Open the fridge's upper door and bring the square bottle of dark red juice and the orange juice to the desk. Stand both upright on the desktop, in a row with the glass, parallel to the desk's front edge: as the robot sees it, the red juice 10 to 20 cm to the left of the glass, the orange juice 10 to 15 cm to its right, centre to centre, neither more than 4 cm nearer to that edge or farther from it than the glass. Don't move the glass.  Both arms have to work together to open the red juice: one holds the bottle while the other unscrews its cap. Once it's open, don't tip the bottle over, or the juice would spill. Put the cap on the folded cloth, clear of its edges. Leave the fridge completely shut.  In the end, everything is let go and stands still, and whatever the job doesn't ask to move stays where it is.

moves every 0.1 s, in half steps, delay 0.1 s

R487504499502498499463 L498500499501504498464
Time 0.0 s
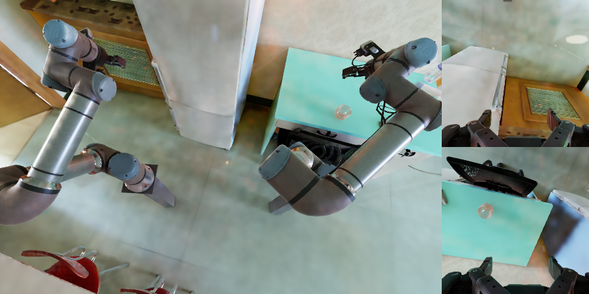C567 R637674412503586551400501505088 L384678426502588548400498508087

R474508496502496501463 L496502499503510497464
R434520492509492502463 L491504496510524491464
R399530487511486503490 L488506495513536488490
R354546480518480504474 L484508494519546485475
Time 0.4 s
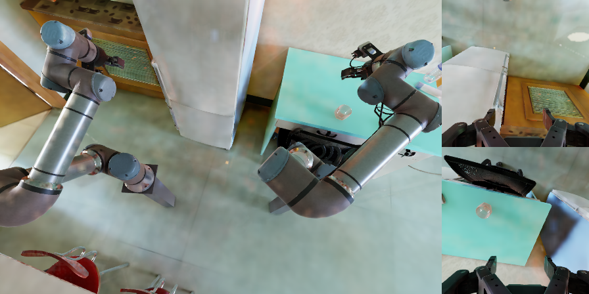C567 R634675411502585552400500504069 L384678426506587549401500512069

R318556475522476505488 L481510492523554484490
R294564471524472506500 L479510491526558481500
R279568469526470506500 L479510491526560481500
R271572469526470506500 L477510490526562481500
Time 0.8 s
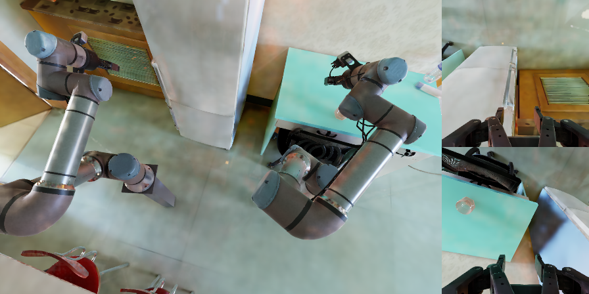C567 R614681409496581559400499494050 L382679425522582553406505533051

R269572469526470506500 L477510490528562480500
R270572473526470506500 L477510490527562478500
R268570476526472506500 L477508490527562478500
R268570482525472508500 L475508490527562478500
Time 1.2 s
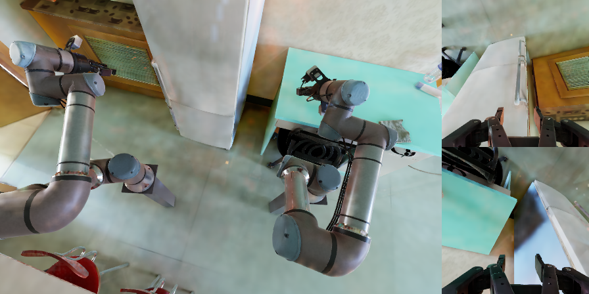C567 R583691406485573567402498480050 L379681423545573552420507560051

R265572487525472508500 L475508490527562478500
R261572496522474507500 L475506490527562478500
R261574502520476507500 L475506490527562478500
R259574511520478505500 L475506490527560478500
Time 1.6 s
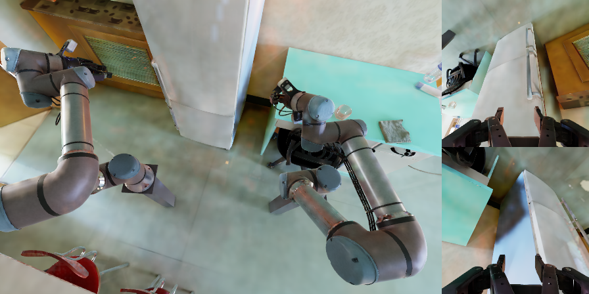C567 R556699406476566571405499469050 L376683421564563544440506579051

R259576517518478506500 L475504490525558479500
R261576525516480506500 L479504491522548482500
R261574535516482506500 L482502494519538485500
R264574545514484505500 L489500497512524489500
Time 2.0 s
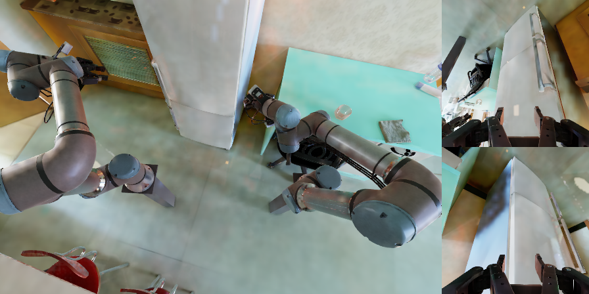C567 R527708409468560573408499460050 L374684420578554533460502592051

R266574553512484505500 L493500498506514492500
R270574562511486503500 L496498499503508495500
R272574570509488504500
R274572577507488502500
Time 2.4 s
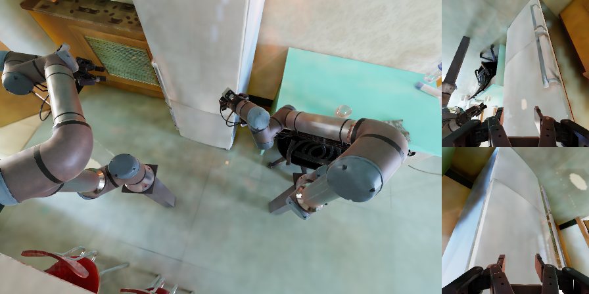C567 R503715415463556574411500455050 L373684420581550530465501594051

R276572583507490502500
R277572589505492503500
R280572591505492503500
R280572592505492503500
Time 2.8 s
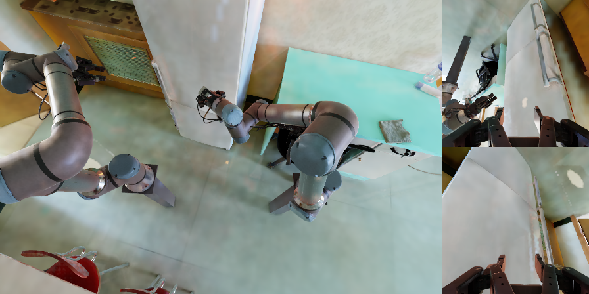C567 R472725426459554574413500451050 L373683420582550529466501594051

R281572594505492503500
R283572594505492503500
R283572596505492503500
R289576603502494501500
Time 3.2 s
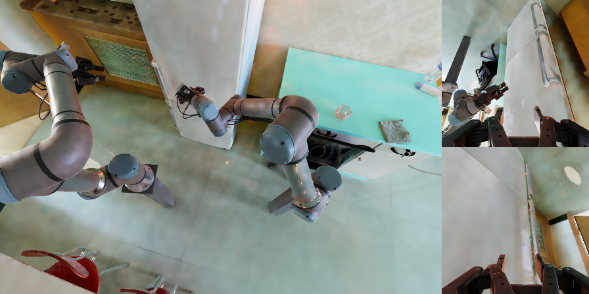C567 R446733438455551573415500448050 L373683420582550529466501594051

R294580607502494501500
R323582612
R350584614
R390572595
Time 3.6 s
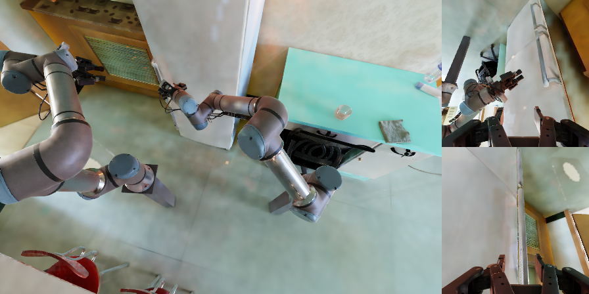C567 R422742451454550573416500446050 L373683420582550529466501594051

R423560576
R456542553
R475528531
R488516518
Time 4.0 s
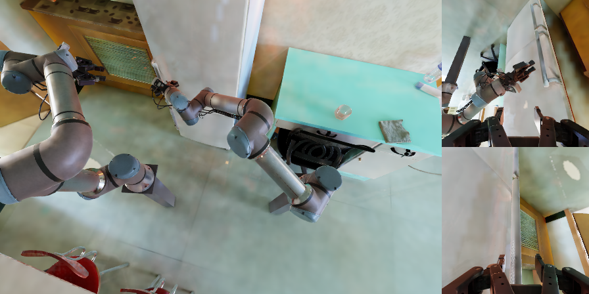C567 R414748459453550573416500446050 L373684420582550529466501594051

R494510510
R497506505
R499504502
hold
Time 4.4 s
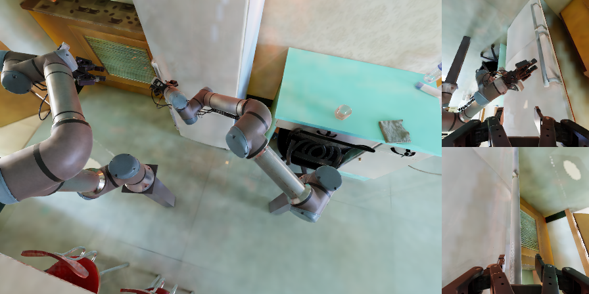C567 R413749461453550573416500446050 L373684420582550529466501594051

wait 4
R497504505
R492508510
R480518528
R470532543
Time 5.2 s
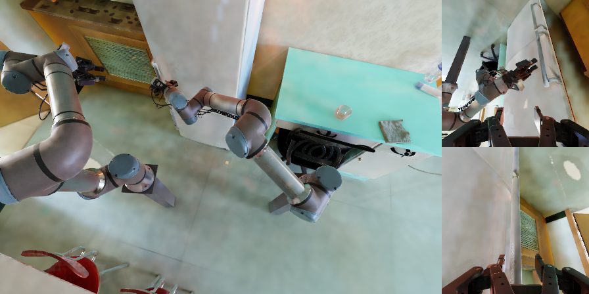C567 R412750462453550573416500446050 L373684420582550529466501594051

R461540556
R456546563
R461542558
R469534547
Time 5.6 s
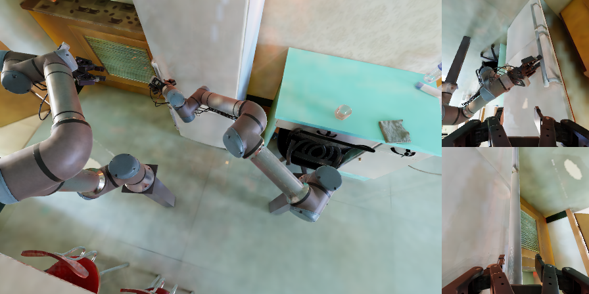C567 R408755468453550573416500446050 L373684420582550529466501594051

R478524528500498500500
R487514512
R491506496500496500500
R495502487500494500500
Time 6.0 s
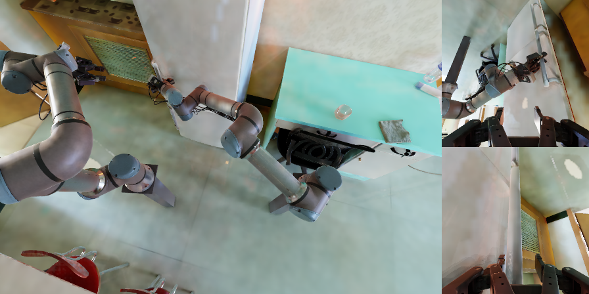C567 R405757471453550572416500445050 L373683420582550529466501594051

R496500478500494500500
R497496474502492499500
R497486466502492501500
R498484459502490501500
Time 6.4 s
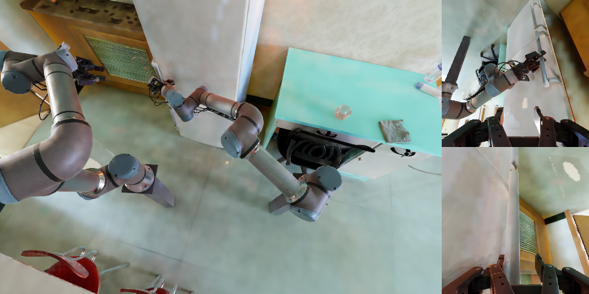C567 R405759470452551571417500444050 L373683420582550529466501594051

R496484443501486502500
R494482431501482502500
R492480407501476502500
R492476390501472502500
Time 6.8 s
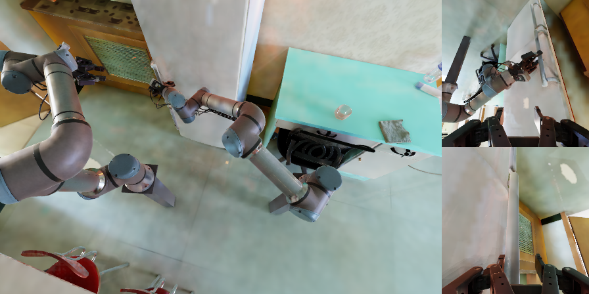C567 R406758463447551568421500439050 L373683420582550529466501594051

R487472357501464502500
R482468329500458500500
R493464299500450500500
R508464279500446500500
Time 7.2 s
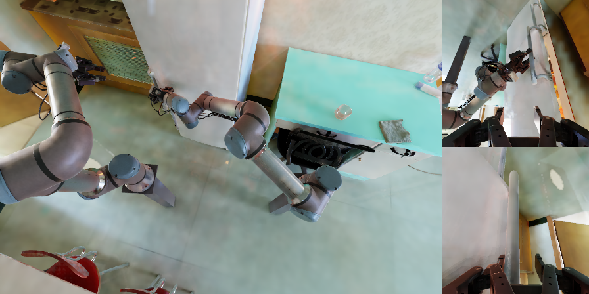C567 R404755446438551560431500428050 L373683420582550529466501594051

R530462267501442502500
R545462261501440502500
R565460260501438502500
R581462264501438502500
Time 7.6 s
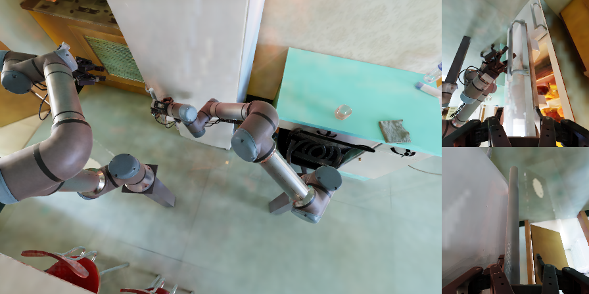C567 R408752419425551543450500413050 L373683420582550529466501594051

R597462270501438502500
R611462277501438502500
R626462285501438502500
R638460292501438502500
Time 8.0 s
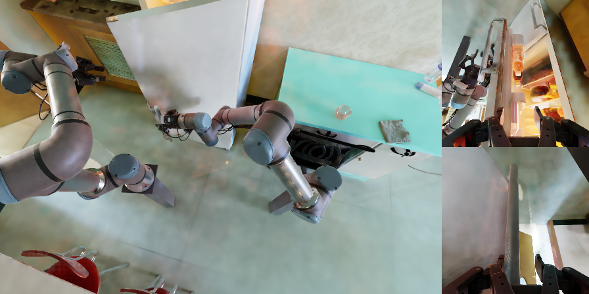C567 R418749395417551525471500404050 L373683420582550529466501594051

R652462305502440501500
R663462315501440502500
R674462327501438502500
R685464336501438502500
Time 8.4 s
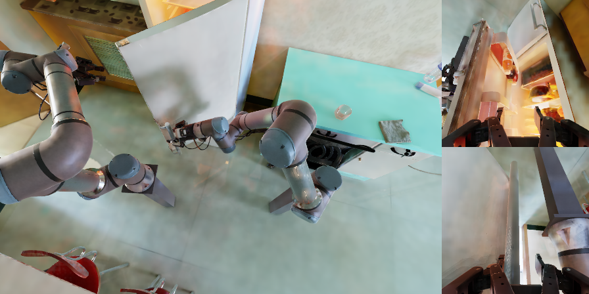C567 R438744368414551500500500400050 L373683420582550529466501594051

R689466352501440502500 L511500495
R692466365501442502500 L520498489502502499500
R685468384501446502500 L551494472501508496500
R678470400501450502500 L578490457502512493500
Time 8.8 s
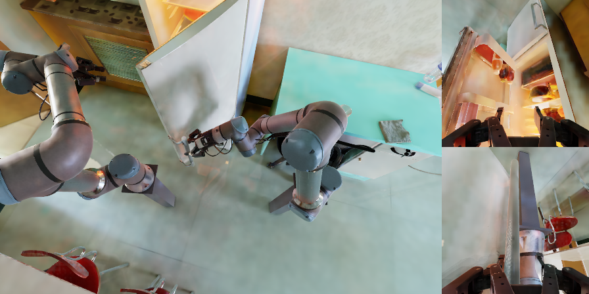C567 R461741351417551479525500403050 L374683419582550529466500594051

R663472418499456502500 L606486439504518491500
R652476432499460502500 L626482428503522489500
R633478447499464502500 L638480419503524487500
R619482457499468502500 L645480415503524487500
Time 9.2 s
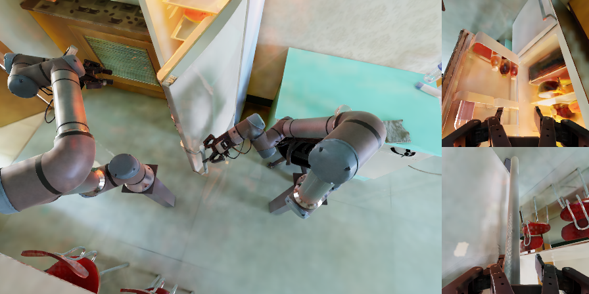C567 R480738341422551463542500409050 L387682412586546523474500596051

R599484466501474502500 L649480412502524485500
R584486474501478502500 L650480411502526485500
R563488481501484502500 L643480415503524487500
R546492486501488502500 L638482419503524487500
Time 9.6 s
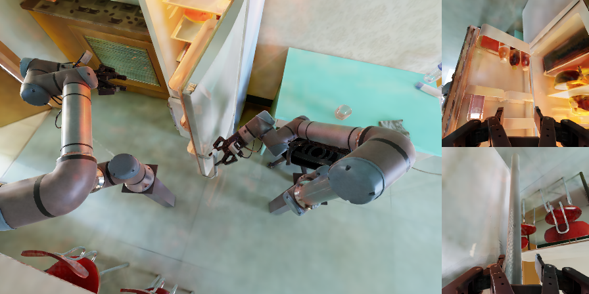C567 R492736338426550455552500415050 L405679402590541514484501599051

R529494492500494500500 L610484432503520489500
R517496495 L587488446502516491500
R510496497 L557492464502510493500
R504498499 L534496479501506496500
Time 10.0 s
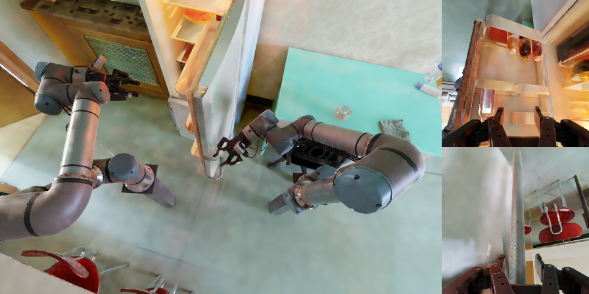C567 R495735337427550453554500416050 L417677395593537508491500600051

L517498487
L509498494
L503498497
hold
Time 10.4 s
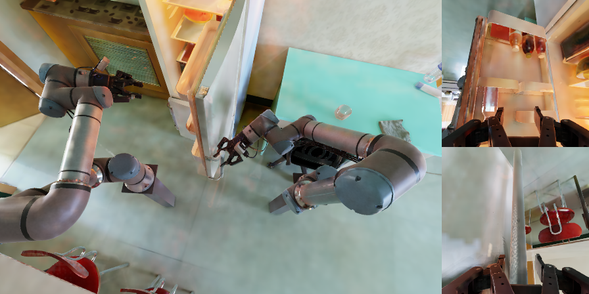C567 R496735336427550453554500416050 L420677393593536507493500600051

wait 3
R508494506 L506512500501502502500
R515488511 L515524502
R538474525 L535556507501508504500
R555462537 L553586511500514506500
R572448547 L572618516500520508500
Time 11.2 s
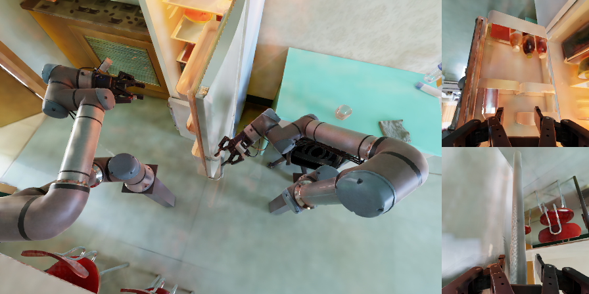C567 R498734338428550453554500416050 L423681393593536505495500600051

R584440553 L588642519501524510500
R580432537500506500500 L598658520501526512500
R573426520500512500500 L603666521501526512500
R546426478500524500500 L606670520501528512500
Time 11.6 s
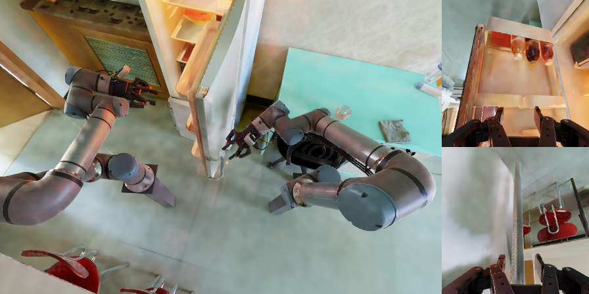C567 R507727343427551454554500416050 L432695395592540497504499600051

R520426441500536500500 L606672520501528512500
R496432412499542498500 L606674520501528512500
R481436395499546498500 L606674520501528512500
R471440388500548500500 L602666519501526512500
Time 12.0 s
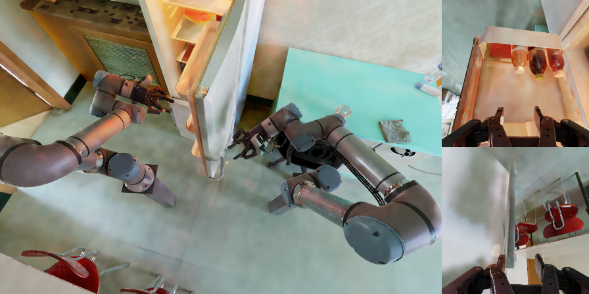C567 R510718337422552465540500408050 L446718399588545485517499599051

R468442386500548500500 L598658518501526512500
R459440391500550500500 L578630515501520510500
R451438393501552502500 L561604511500516508500
R437434401501556502500 L541568508502510506500
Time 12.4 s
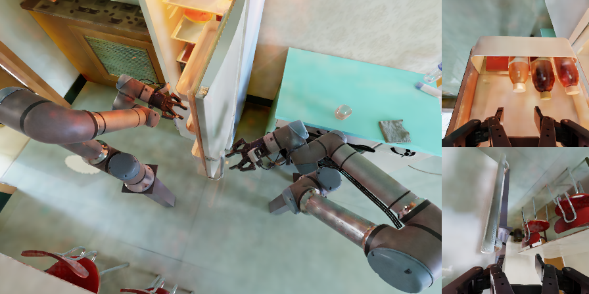C567 R506712325418554481522500403050 L457736400584549477527500596051

R422430409499558504500 L524540506501506504500
R394424426500566506500 L514522505
R369416441500570508500 L507510502
R342418467499574511500 L503506503
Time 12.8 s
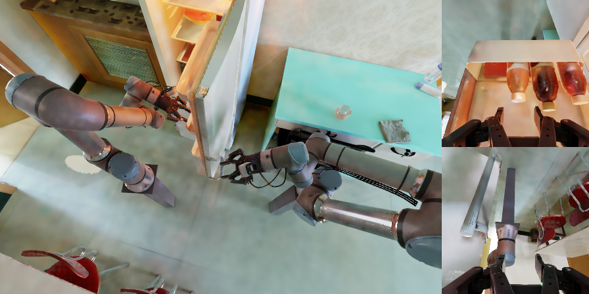C567 R496705315416555502498501400050 L460740401583550475529500596051

R323422486501574510500 L501502502
R328432499501566510500
R341444508500560508500
R374458508502546506500
